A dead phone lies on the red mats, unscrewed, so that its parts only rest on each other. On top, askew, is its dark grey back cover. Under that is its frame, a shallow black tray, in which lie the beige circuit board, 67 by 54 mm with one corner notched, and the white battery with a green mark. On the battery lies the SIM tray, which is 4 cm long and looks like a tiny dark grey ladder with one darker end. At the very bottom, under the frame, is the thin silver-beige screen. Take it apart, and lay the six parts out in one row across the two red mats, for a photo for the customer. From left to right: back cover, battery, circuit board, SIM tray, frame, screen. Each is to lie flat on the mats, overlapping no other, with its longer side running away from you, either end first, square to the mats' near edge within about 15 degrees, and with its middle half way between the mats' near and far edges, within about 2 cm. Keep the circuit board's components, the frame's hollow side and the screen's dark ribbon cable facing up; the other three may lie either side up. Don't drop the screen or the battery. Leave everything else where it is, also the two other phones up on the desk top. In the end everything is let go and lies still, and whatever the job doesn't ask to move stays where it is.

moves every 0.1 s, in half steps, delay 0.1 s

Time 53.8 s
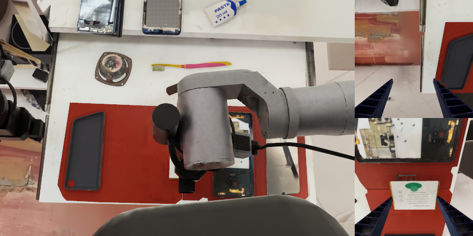C575 R501706283500600501498501400085e571628282 L423697291500600499600500497078e388604244

R437502511
R443500509
R447500512498500498490
R439502513
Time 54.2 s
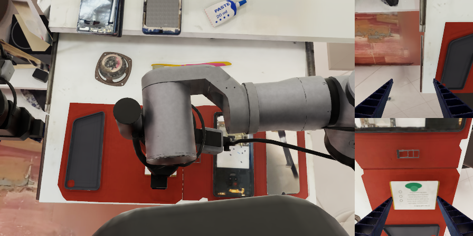C575 R489706285500600500498500400085e558629283 L423697291500600499600500497078e388604244

R443500511
R451512510
R449524510500500500490
R469518508
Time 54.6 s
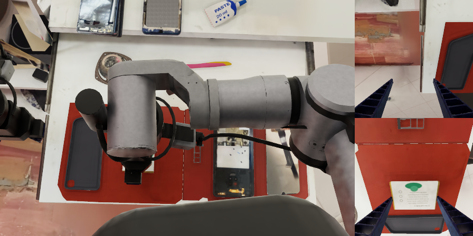C575 R477708286500600500499500400085e548629283 L423697291500600499600500497078e388604244

R487518507
R490524505
R492520501
R500514502
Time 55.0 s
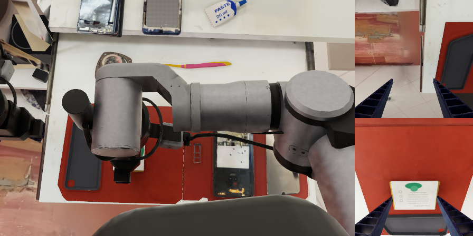C575 R475711287500600500499500400085e543630282 L423697291500600499600500497078e388604244

R502508502e502490504
R500504500e502488506
R502502500502500500514
R502502500500500500512
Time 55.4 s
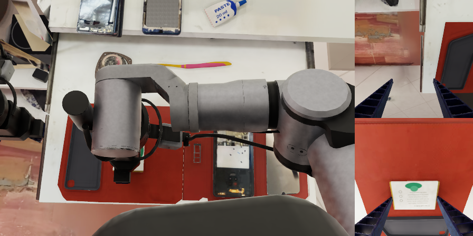C575 R475712287500600500499500400088e543629282 L423697291500600499600500497078e388604244

R502502500500498500508
hold
hold
hold
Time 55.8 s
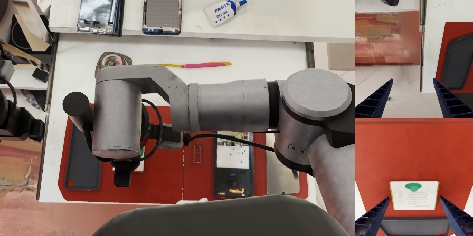C575 R475712287500600500499500400096e543629282 L423697291500600499600500497078e388604244

R502488502
R502474502
R498458500500500500468
R498452500500500500468
R498470502500500502481
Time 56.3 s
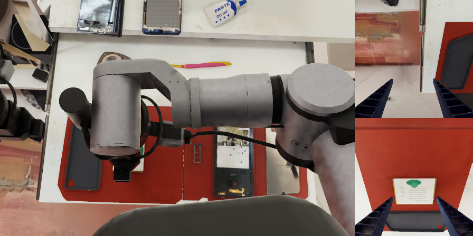C575 R475705287501600500499500400067e543627283 L423697291500600499600500497078e388604244

R500490500
hold
hold
hold
